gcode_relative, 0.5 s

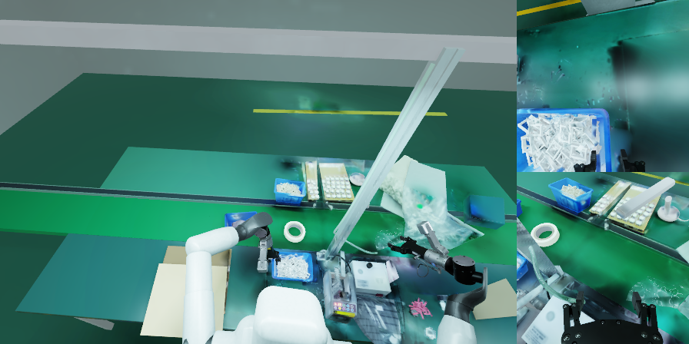R 459 -532 279, 68 40 -61, 50 -86 -1, 71. L 410 19 76, -25 -24 -94, -1 97 -24, 37. Camera -56 70 1248, 68 4 -73, 7 -100 1

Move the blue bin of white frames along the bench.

T2 G91 G1 X-2.3 Y-2.3 Z-10.5 A0.0 B0.0 C0.0 S35.8
